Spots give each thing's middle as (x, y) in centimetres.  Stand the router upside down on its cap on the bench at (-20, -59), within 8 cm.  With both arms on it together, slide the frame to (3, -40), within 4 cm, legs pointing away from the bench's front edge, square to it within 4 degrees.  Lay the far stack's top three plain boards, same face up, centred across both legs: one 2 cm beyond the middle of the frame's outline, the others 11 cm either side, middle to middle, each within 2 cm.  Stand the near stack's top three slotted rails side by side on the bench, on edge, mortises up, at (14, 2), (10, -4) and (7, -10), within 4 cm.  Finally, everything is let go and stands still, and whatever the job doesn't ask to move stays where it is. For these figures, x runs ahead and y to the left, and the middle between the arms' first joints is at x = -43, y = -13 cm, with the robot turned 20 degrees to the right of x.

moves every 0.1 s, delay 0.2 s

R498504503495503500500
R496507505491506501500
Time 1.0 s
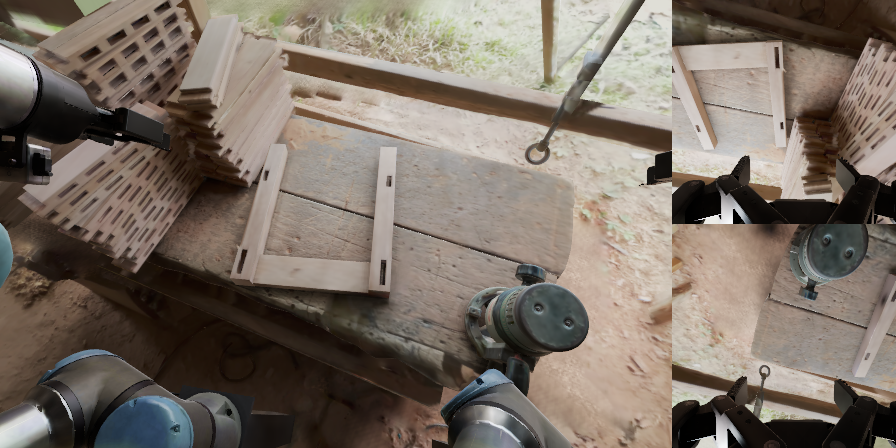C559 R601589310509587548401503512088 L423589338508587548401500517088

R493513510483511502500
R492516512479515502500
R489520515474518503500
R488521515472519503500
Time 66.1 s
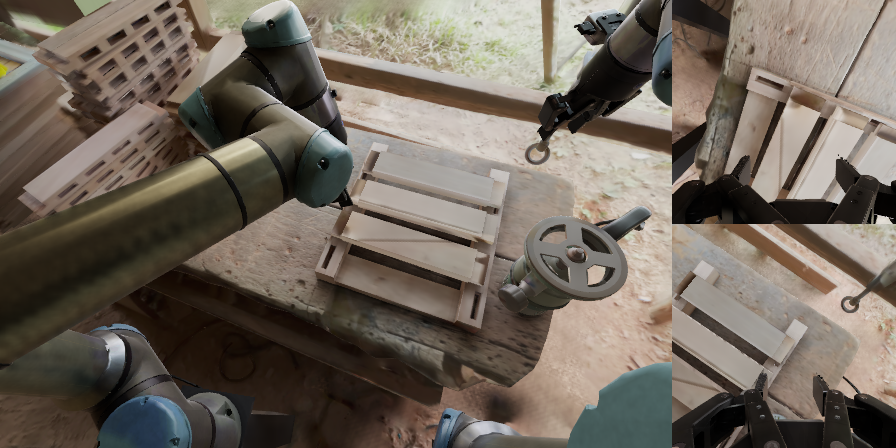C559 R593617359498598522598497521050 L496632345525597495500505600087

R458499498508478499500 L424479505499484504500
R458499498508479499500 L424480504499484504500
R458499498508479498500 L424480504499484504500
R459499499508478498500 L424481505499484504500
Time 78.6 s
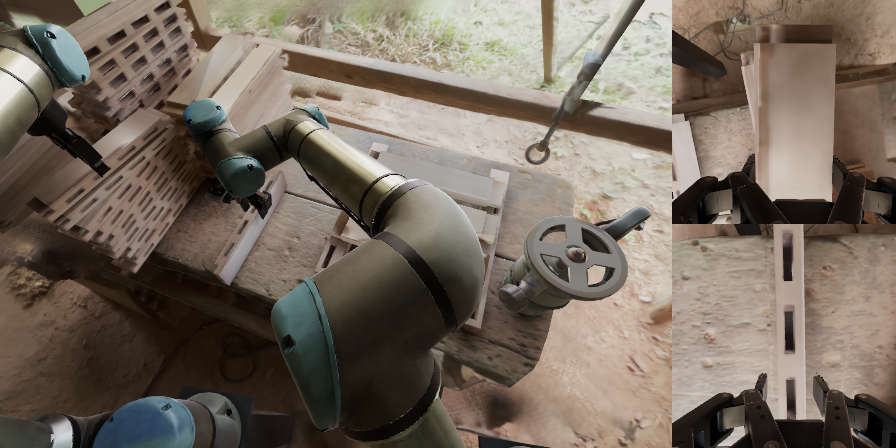C559 R436679367500600499409500542050 L361630366500600499415501553074

R501430491509499520500 L561494477494499486490
R502429486512499528500 L567501475492498484490
R502430485513499530500 L566503477491496482490
R504431484514499531500 L567506479490494480490
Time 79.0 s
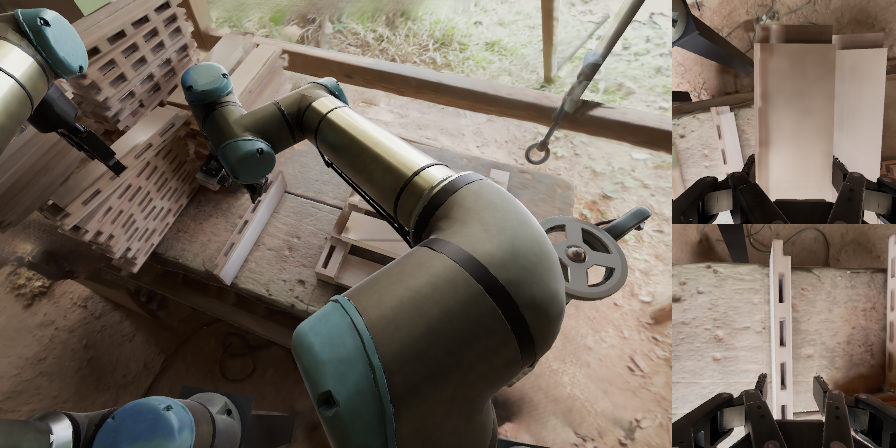C559 R436656364482598507411480540050 L380626359515599493416517552074

R503430484514499531500 L568507481489492479490
R503435485513499529500 L563507483488492480490
R503440487512499527500 L557506485489493482490
R503456490509499519500 L542504489492495486490
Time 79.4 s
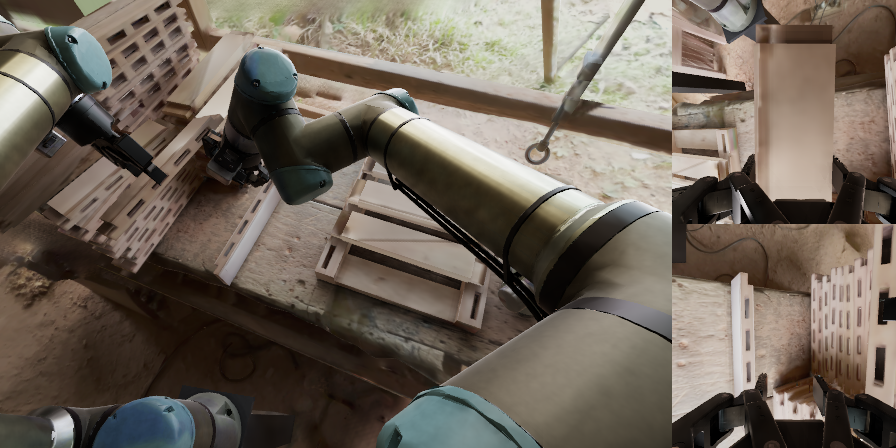C559 R437632358446581523426441532050 L404628351541590482420544541074

R502467492506499514500 L532504492494496490490
R501483496503499507500 L515502496497498495490
R501492499501500503500 L506501498
hold
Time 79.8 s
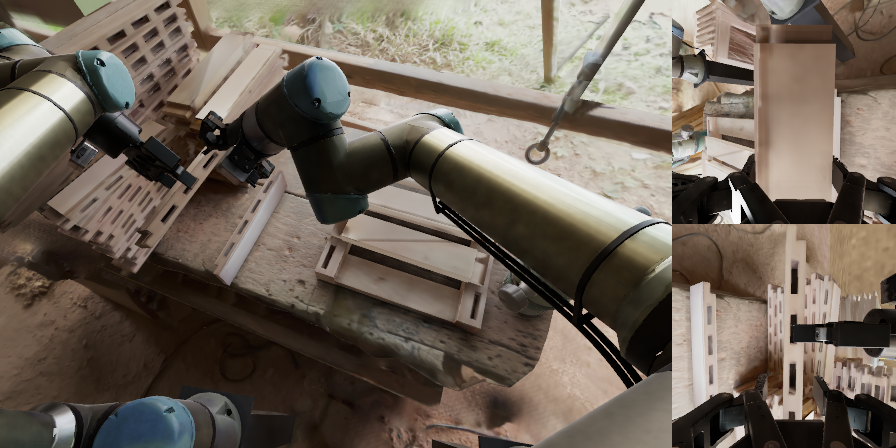C559 R438616354427562530443421524050 L420630347557579476427561530074

hold
R499498500
R499498500
R500498500
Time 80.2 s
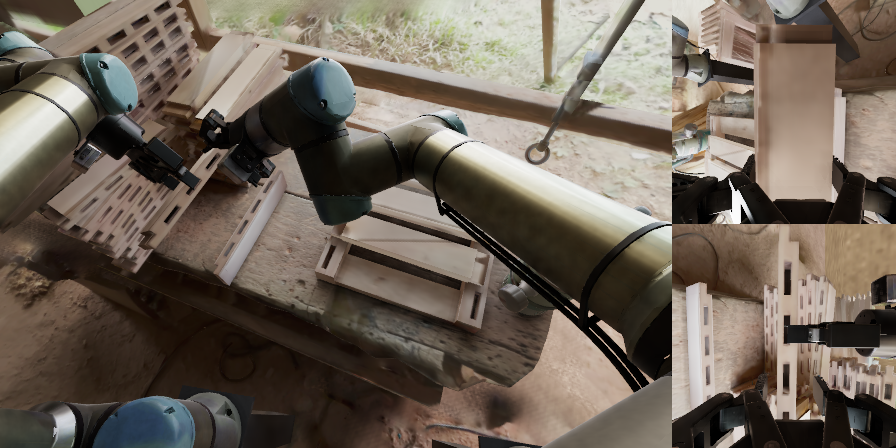C559 R438616354427562530443422524050 L420630347557579476427562530074

hold
hold
hold
R492507504
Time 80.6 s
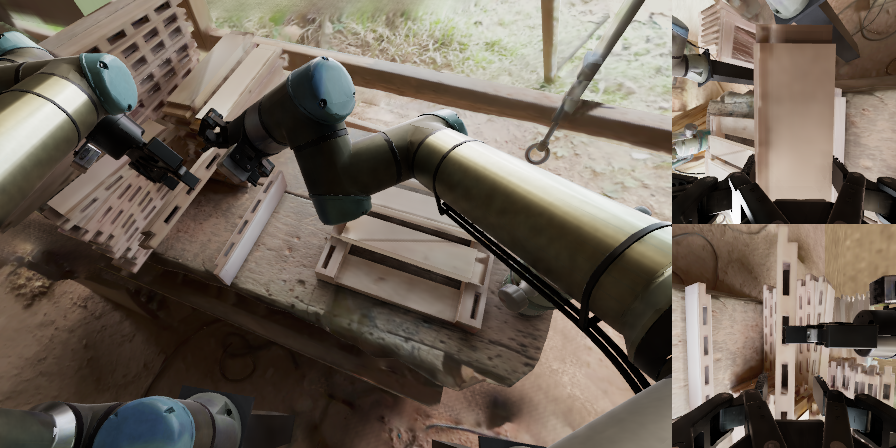C559 R438615354427562530443421524050 L420630347557579476427562530074

R484515508
R474524512
R471527513
R473525511
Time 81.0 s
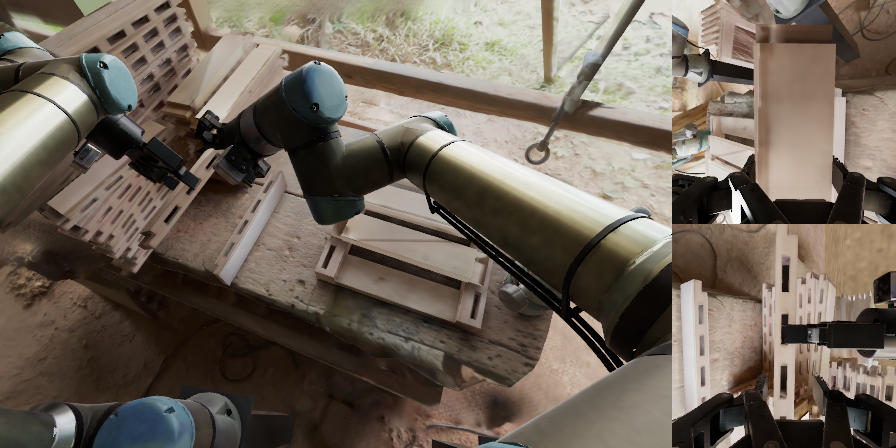C559 R434618356427562530443421524050 L420630347557579476427562530074

R478521509
R488512505499500501460
R494507503499500501460
R499502500500500500460
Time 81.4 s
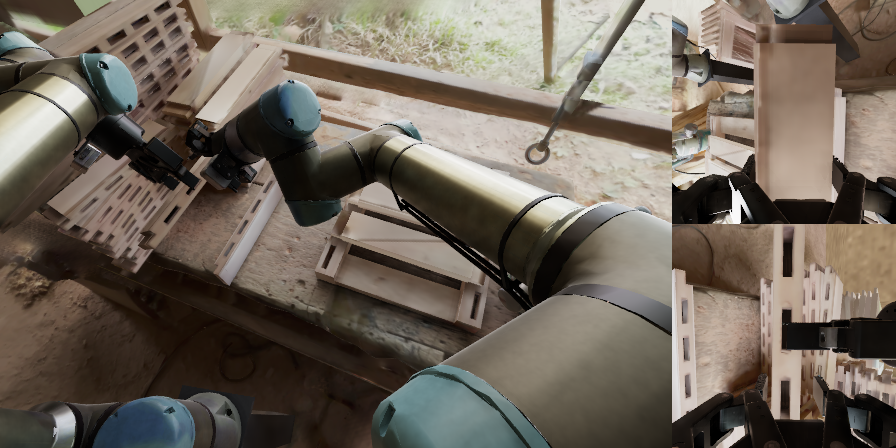C559 R425626360427562530443421524050 L420630347557579476427562530074

R499503500500500500466
R499502499500500500472
R499501499500500500472
R499501499500500500472
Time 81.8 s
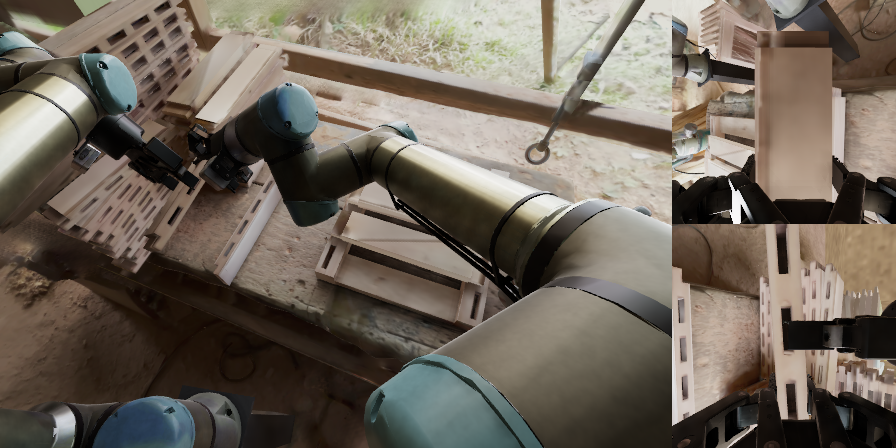C559 R425627361427562530443421524028 L420630347557579477427561530074

hold
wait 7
L501499500500500500514
L501499500500500500514
L500499500500500500514
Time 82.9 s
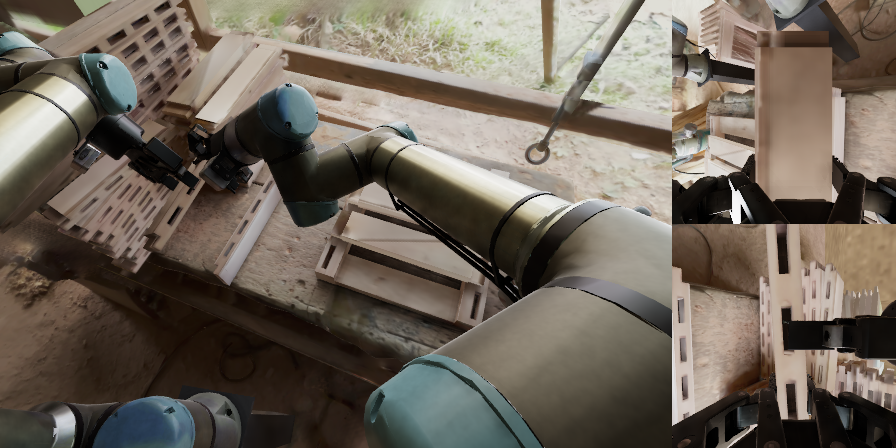C559 R425627361427561530443421524028 L420630347557579477427561530074

L500499500500500500510
L493491503
L488483505
R506511500497500494490 L474478510501501503500
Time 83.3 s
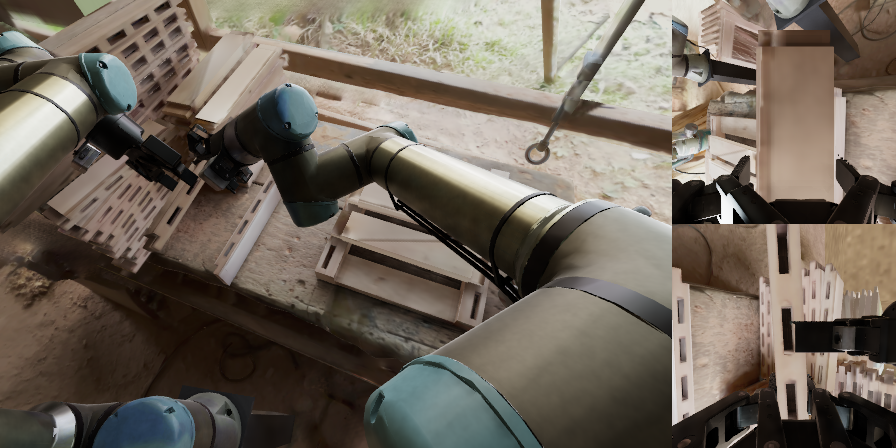C559 R425627361427561530443421524028 L420630347557579477427562530088

R513522500495500489490 L467478512502501505500
R524538501492500479490 L451485516506503512500
R530546501490499474490 L443492518508504516500
R536554501488499468490 L435498520510505521500
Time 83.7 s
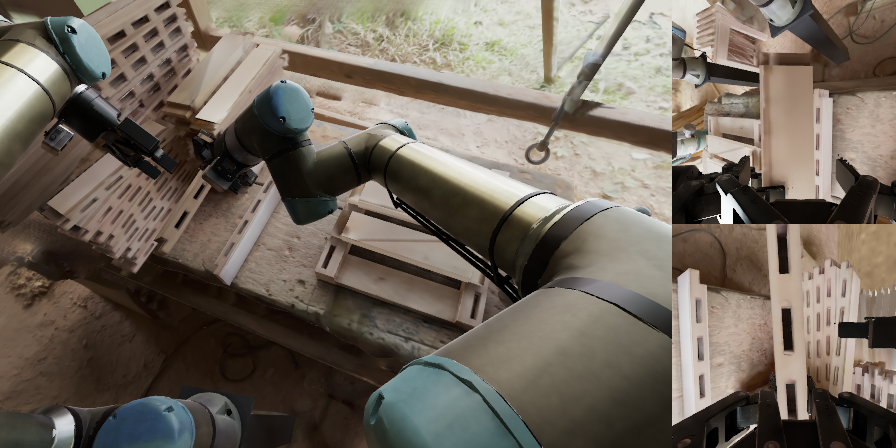C559 R429635360436572526434431529028 L408621351552583478424556533088

R538560501487499467490 L434498521510505521500
R539560500487500466490 L433498521510505521500
R539559501487500467490 L434497521510505520500
R530551500490500474490 L440497519509504519500
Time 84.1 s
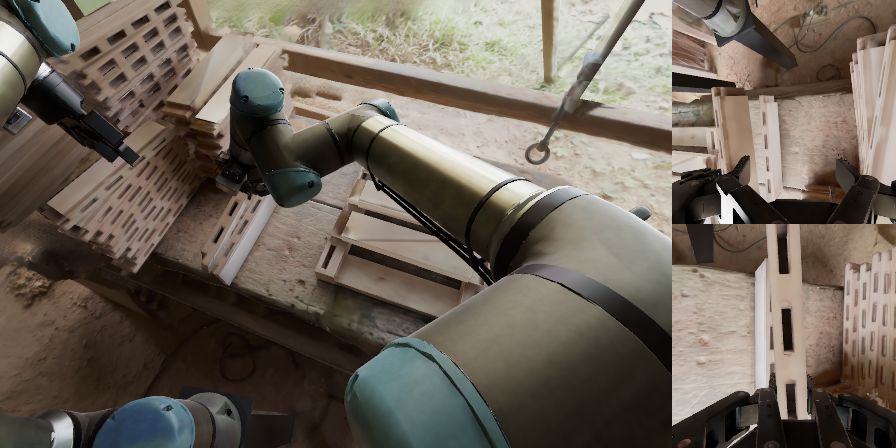C559 R441653360466593514414464536028 L387620358529595487416532543088

R522544501493499481490 L446497517508504517500
R512535500496500490490 L459499513506503513500
R507531501497500494490 L469499510505502509500
R503527500 L485500505502501505500
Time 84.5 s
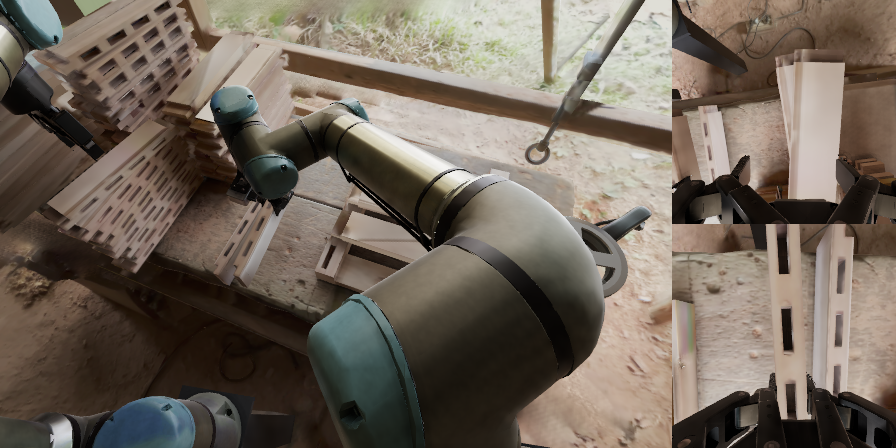C559 R451671360497600501408496538028 L366619365506600497414507550088

R502526500 L494501501
R500515500 L500502500
R500507500
hold
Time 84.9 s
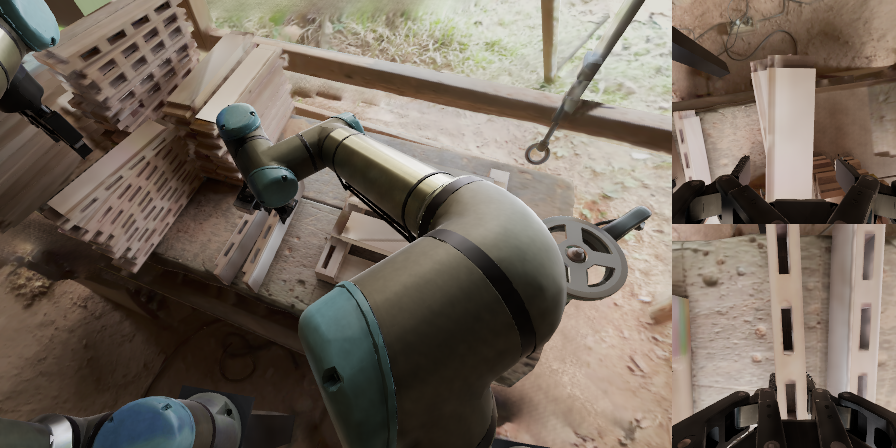C559 R453681360500600500408500538028 L360619366500600500414500551088

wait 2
R500502500499501500490 L500512500
R500504499498502501490 L500524500
R500505499498503501490 L501539500
R501505500498504501490 L501545501500501500500
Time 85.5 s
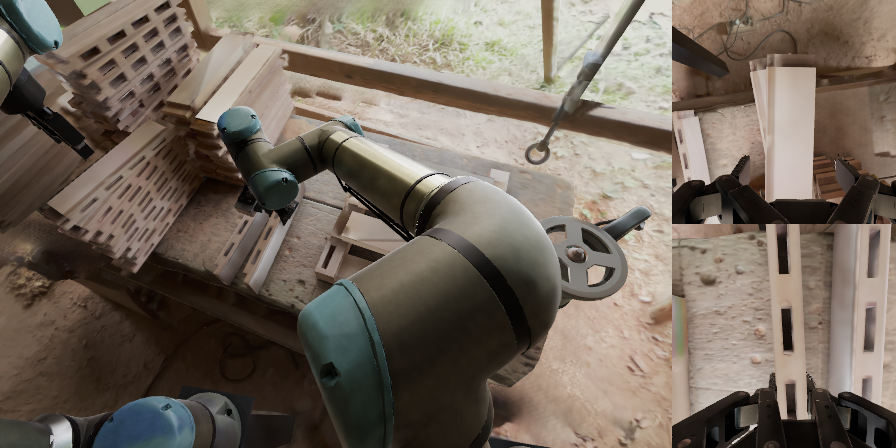C559 R452682360500600499408500539028 L360621367500600500414500551088

R500505500497504501490 L501539500
R500504500497504501490 L500529499
R500502500498502501522 L500520499
R501502500499501500522 L500518499
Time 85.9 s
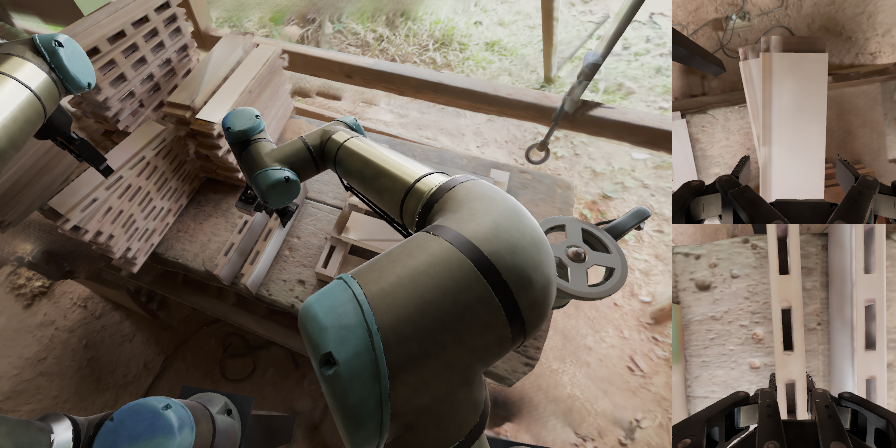C559 R452684360498600496410500543028 L360635367500600500415500552088

R501501500500500500522 L500511500500501500460
R501501500500500500515 L500506500500501500460
L500502500500500500460
L500502499499500500460
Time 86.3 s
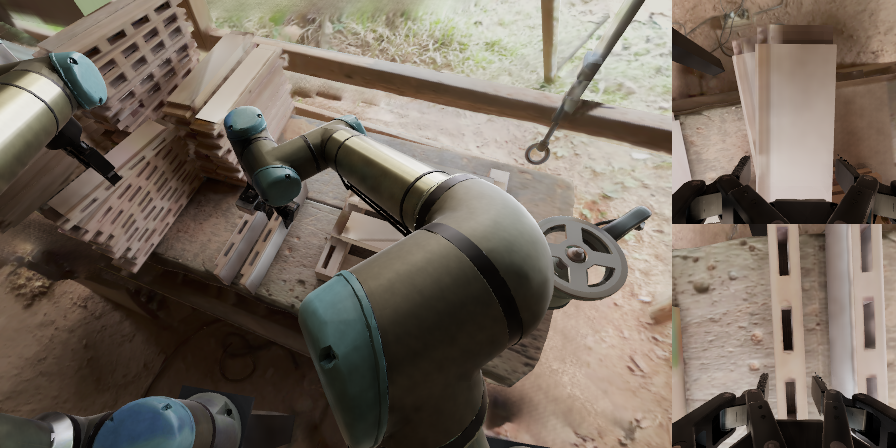C559 R452684360498600495410501544048 L360640367500600500415500553080

L500502499499500500460
L501502499499500500460
L501502499
L501502499
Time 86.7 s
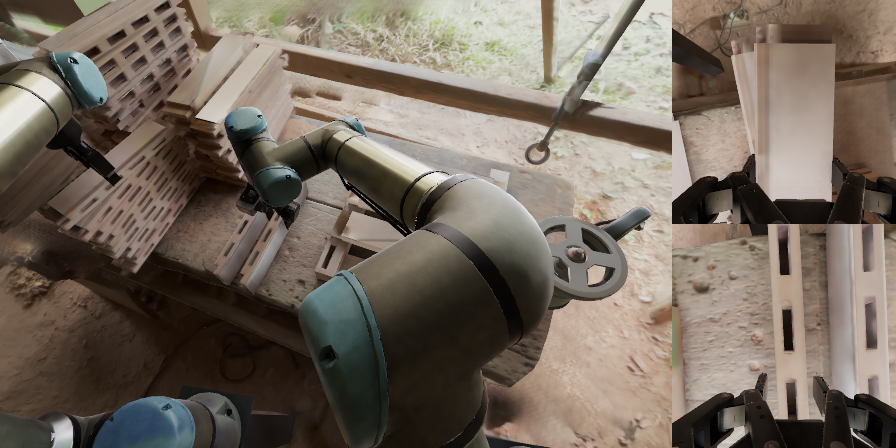C559 R452685360498600495410500544050 L360641367500600500415500553074

L501501499
L501502499
L501502499
L501502499
L500501499
L500501499
L501502499
R500489500 L501490499
R500478500 L501479499
R498458500501500502500 L512468495499500497490
R497447500502500504500 L524467490499500495490
R492435497506500513500 L545478482497500490490
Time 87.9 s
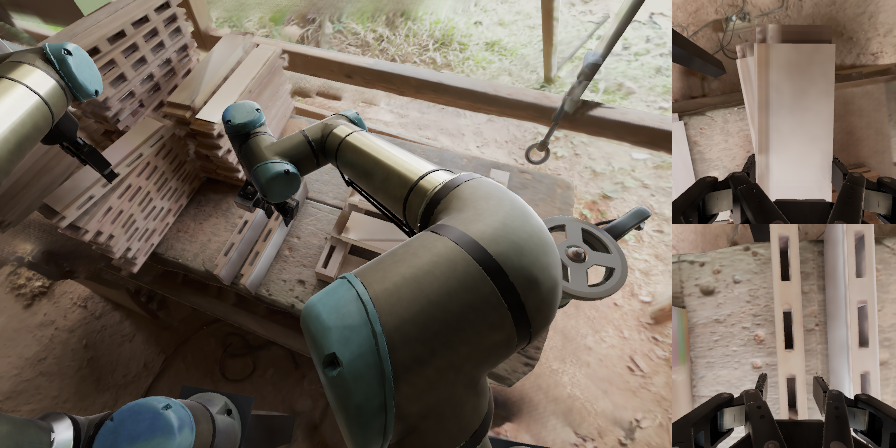C559 R453679360498600495410500544050 L361636366500600499415501552074

R488433495510499520500 L558490477495500487490
R483431493514499527500 L568499475493498483490
R482432493515499528500 L569499475492497482490
R481432493515499530500 L570499478490494480490
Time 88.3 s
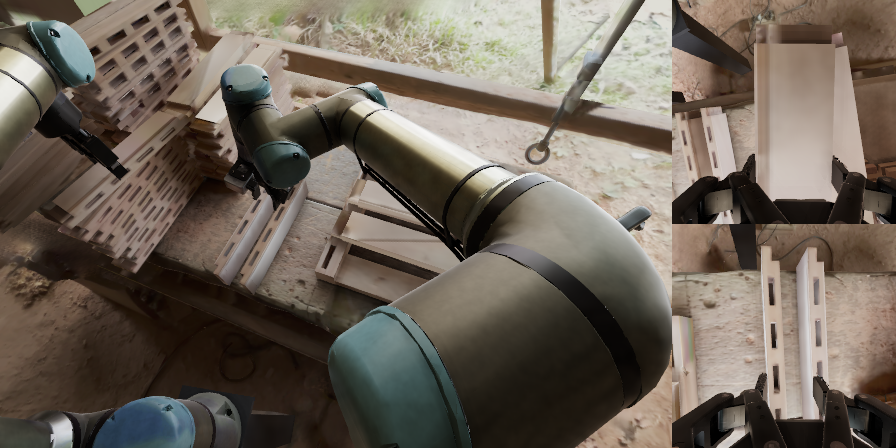C559 R449656359479598504412480542050 L377630360513599494416515552074

R481432492515498530500 L570500479488493479490
R483437493514499528500 L565500482488492479490
R485442493513499525500 L560501483488493480490
R489458495510500519500 L545501488491494485490
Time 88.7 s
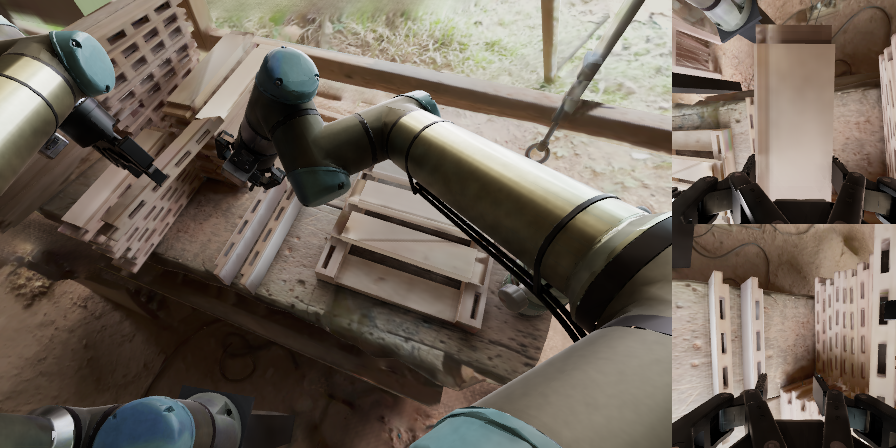C559 R442631356445581521426441533050 L403630351539591483420542542074

R491469496507499514500 L534501491493496489490
R496486498503500507500 L516500495497498494490
R498494499 L507499498499499497490
hold
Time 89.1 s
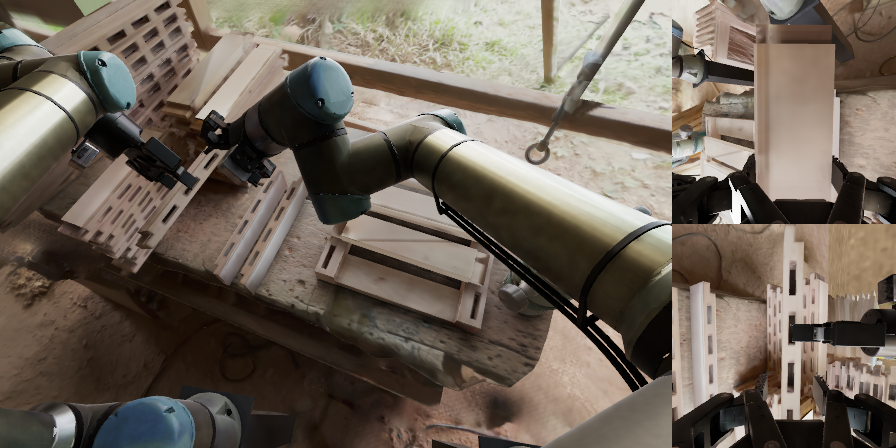C559 R438616354428563530442422524050 L419630347556580477427561531074

hold
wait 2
R492508504
R484516508
R475525513
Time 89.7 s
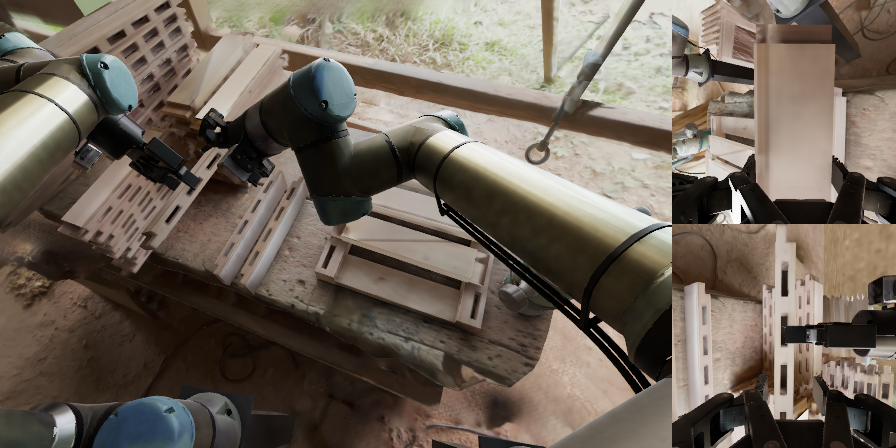C559 R438615354427561530443421524050 L420630347557579476427562530074

R472528514
R475526513
R480522510499500500500
R489513506499500500460
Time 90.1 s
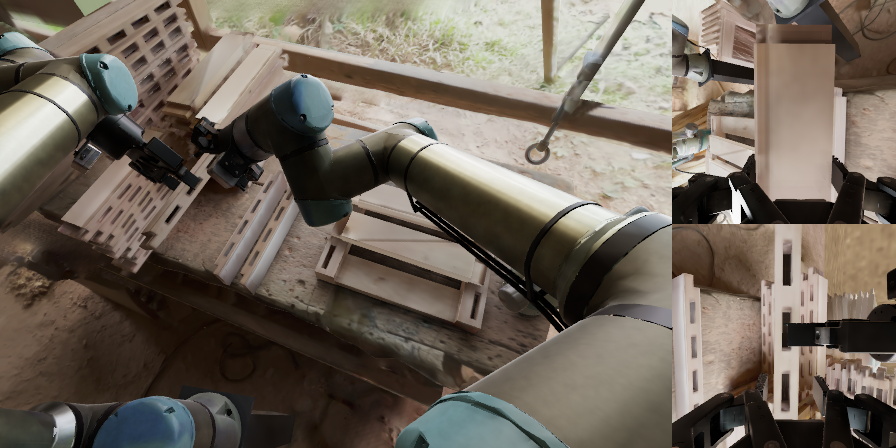C559 R429623359427561530443421524050 L420630347557579477427562530074

R494507503499500500460
R499502501500500500460
R499502500500500500467
R499501500500500500473
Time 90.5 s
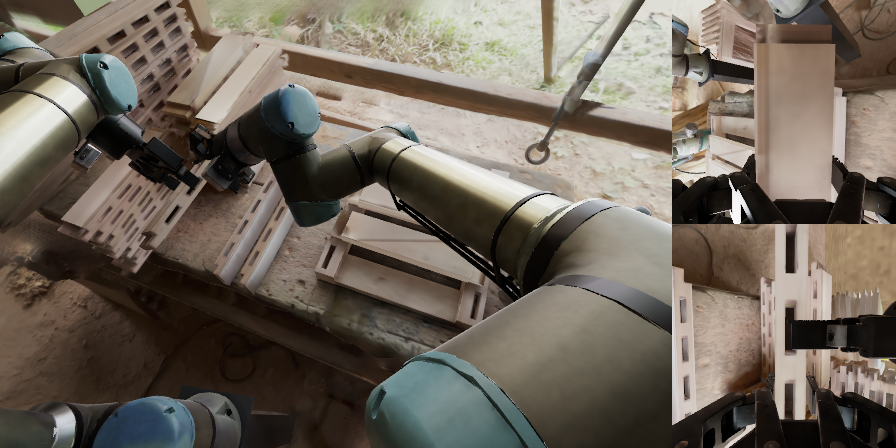C559 R425627361427562530443421524030 L420630347557579477427562530074

R499501500500500500473
R499501500499500500473
hold
hold
hold
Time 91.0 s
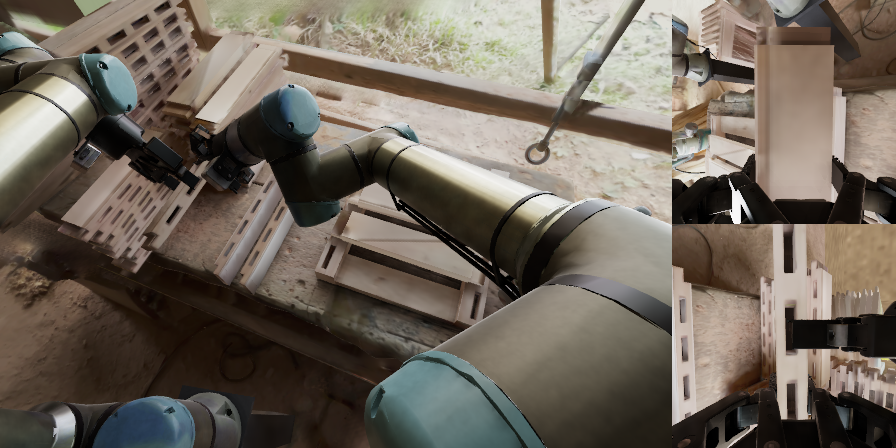C559 R425628361427562530443421524028 L420630347557579477427562530074

L500500500500500500514
L500499500500500500514
L500499500500500500514
L499499500500500500510
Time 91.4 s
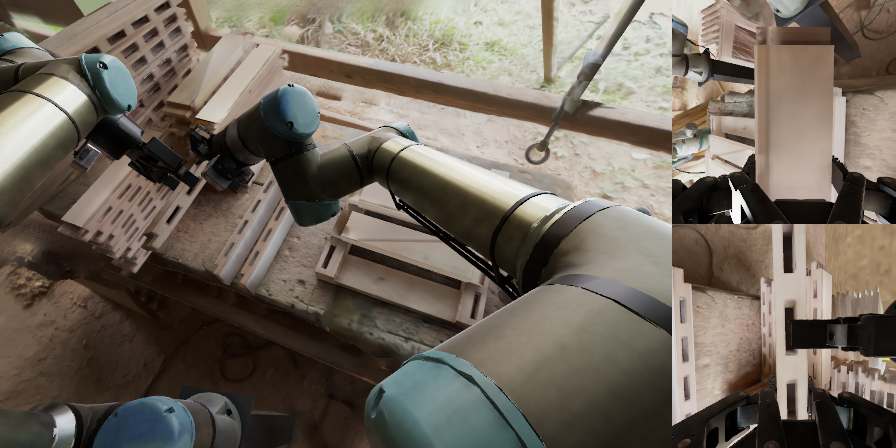C559 R425628361427562530443421525028 L420630347557579477427562530076

L494492502
L489485504
R508509499499500495490 L482475507
R517517498497500491490 L479469509
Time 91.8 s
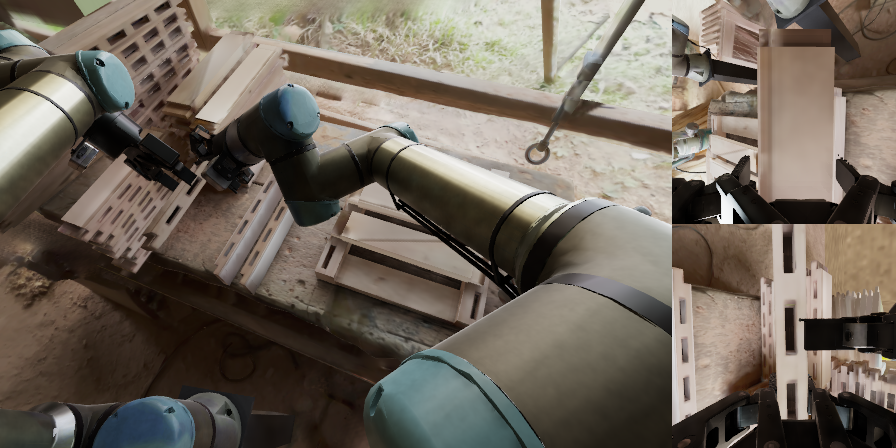C559 R425628361427562529443421525028 L419628347557579477427562530088

R531529497494500483490 L477458510
R539536497492500479490 L477453509
R548544496490500474490 L479453508
R551546496490500473490 L481458507
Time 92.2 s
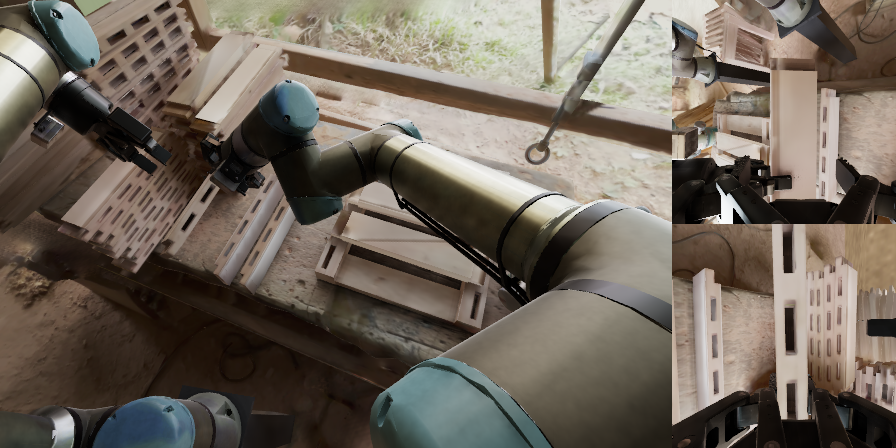C559 R432636360437573525433432529028 L411615350557579477427562530088

R553547496489500471490 L486468506
R552548496489499471490 L489476504
R550548496489499473490 L495489502
R547546495490499475490 L497496501
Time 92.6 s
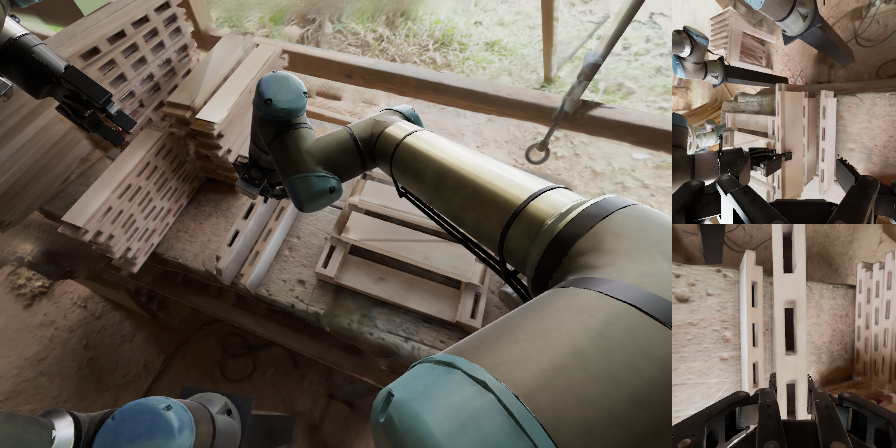C559 R451653358467593513414464536028 L405600353557579477427562530088

R535540497493500481490
R524535498495500487490
R512529499498500493490
R507527499499500496490
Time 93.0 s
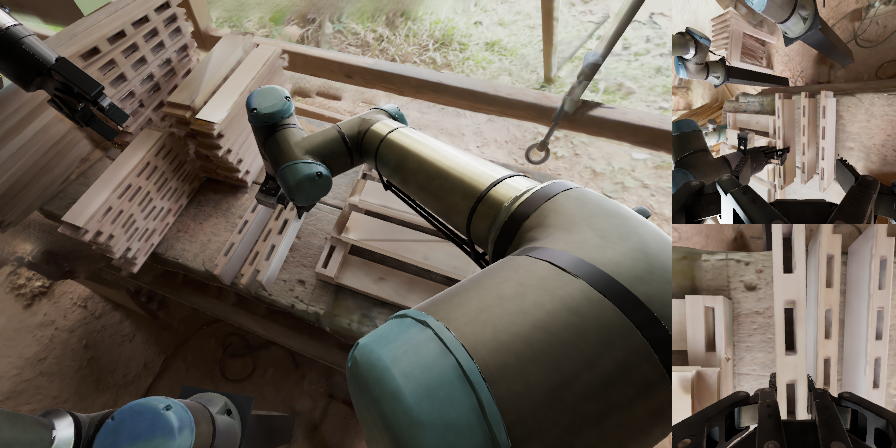C559 R466670356495600502408495538028 L404598353557579477427562530088

R503525500
R502524499
R501515500
R501507500
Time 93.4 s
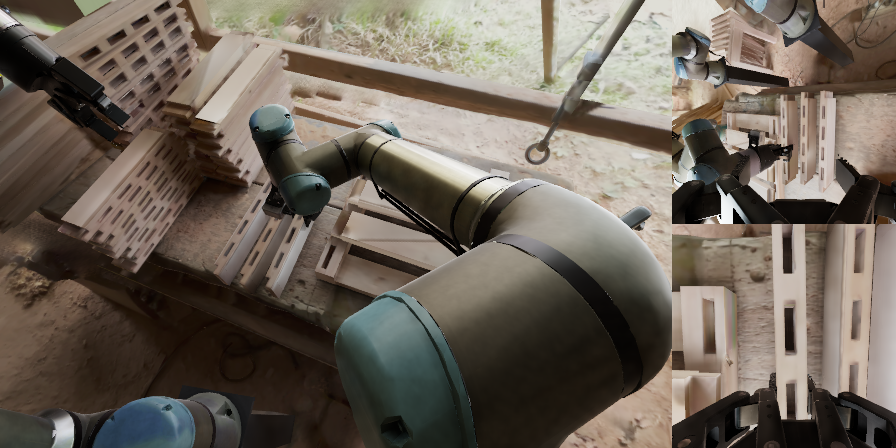C559 R469679356500600500408500538028 L404598353557579477427562530088

hold
hold
hold
R501502500
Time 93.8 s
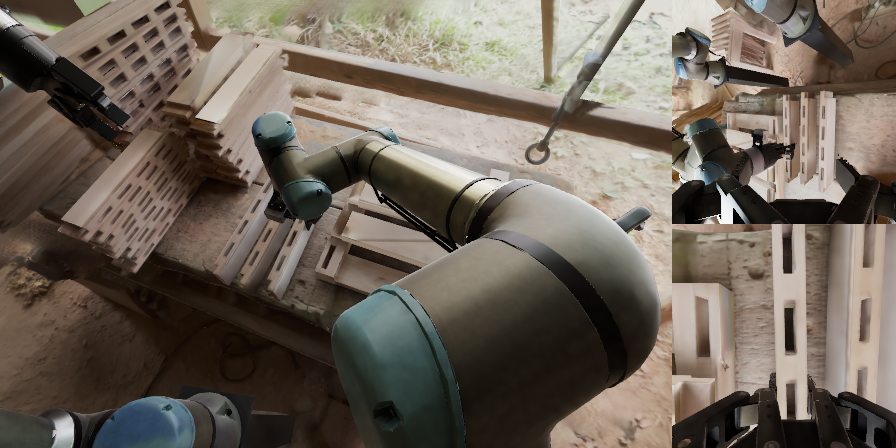C559 R469682356500600500408500538028 L404598353557579477427562530088

R501503500500502500490
R501504499500503500490
R500504499499504500490
R500504499499502500523
R500503499500501500523
R501501500500500500523
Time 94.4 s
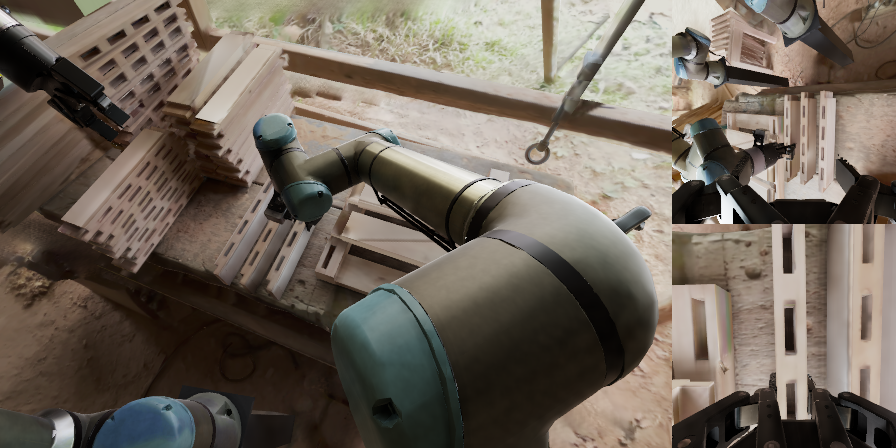C559 R469683356500600500409500542028 L404598353557579477427562530088

R501501499500500500515
hold
hold
hold
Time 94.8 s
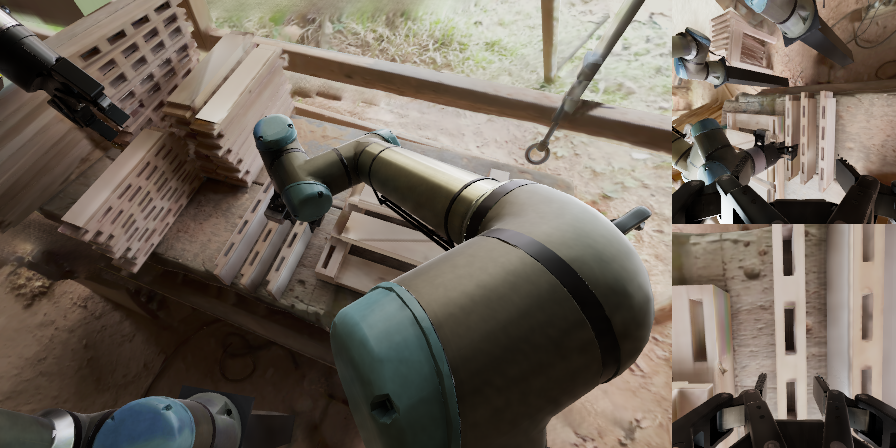C559 R469684356500600500409500542050 L404598353557579477427562530088

R500488500
R500476500
R500455501500500500537
R500443501500500500537
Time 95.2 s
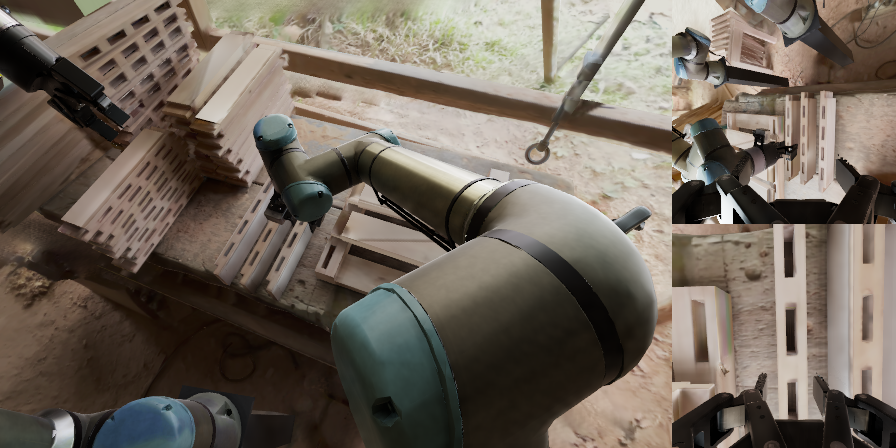C559 R469682356500600500409500542050 L404598353557579477427562530088

R499436501500500500537
R499438500501500500524
R500452500501500500512
R500464500
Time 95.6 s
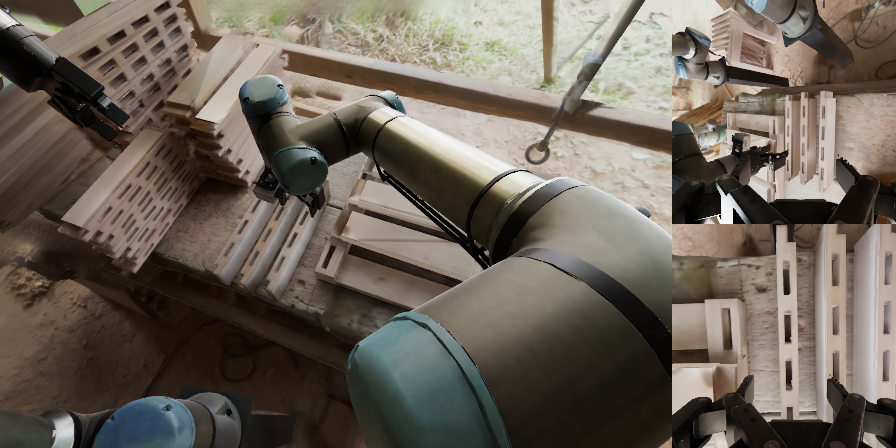C559 R469662356500600499409500542082 L404598353557579477427562530088

R500483500
R499492500
hold
hold
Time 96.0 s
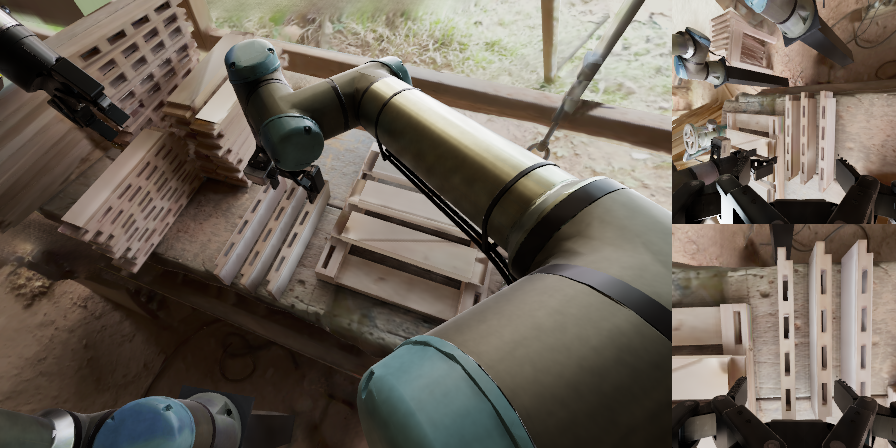C559 R469650356500600500409500542088 L404598353557579477427562530088

hold
hold
hold
hold
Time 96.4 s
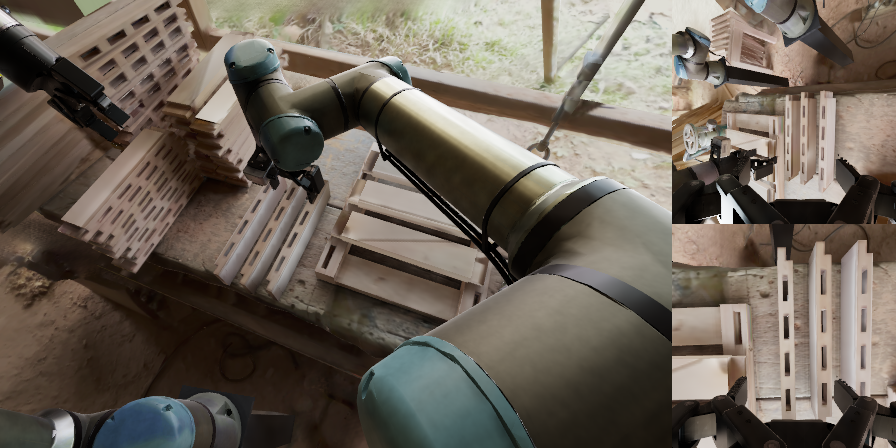C559 R469650356500600500409500542088 L404598353557579477427562530088

hold
hold
hold
hold
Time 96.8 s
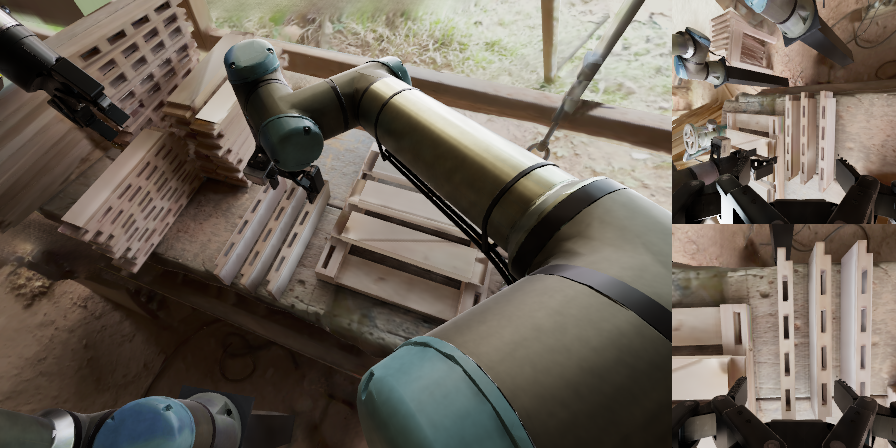C559 R469650356500600500409500542088 L404598353557579477427562530088

hold
hold
hold
hold
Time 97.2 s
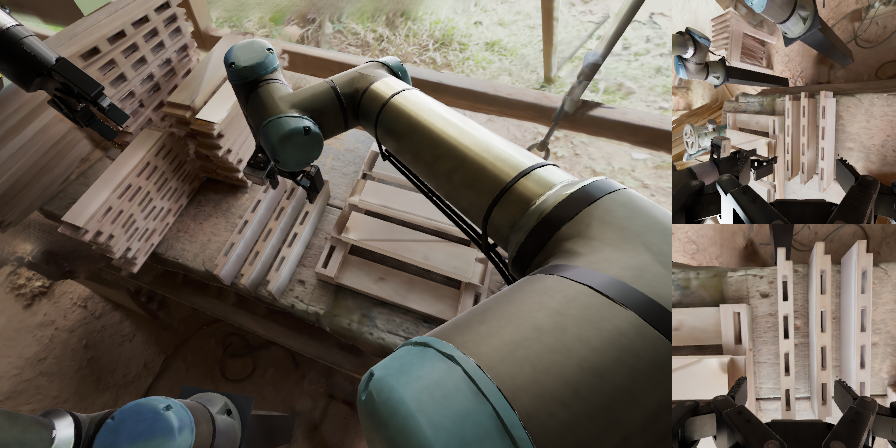C559 R469650356500600500409500542088 L404598353557579477427562530088

done
